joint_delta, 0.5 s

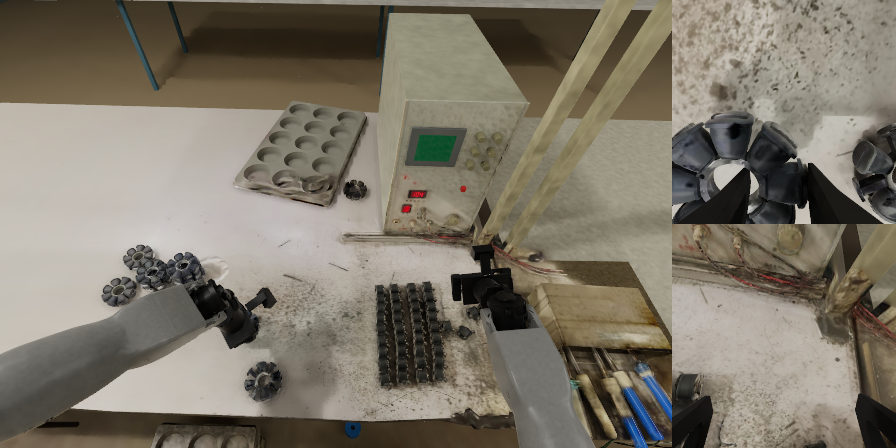R joints 5 -10 1 97 1 -40 0, 603 -290 114, 79 -9 -61, 3 -98 17, 89. L joints 37 58 -74 -94 37 49 20, 481 277 38, 10 -16 -98, -81 -59 1, 35. Torso joints -64. Base. Camera 155 59 841, 65 0 -76, 1 -100 0

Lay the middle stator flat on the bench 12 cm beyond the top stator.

L530456450491509510476465 B500500500
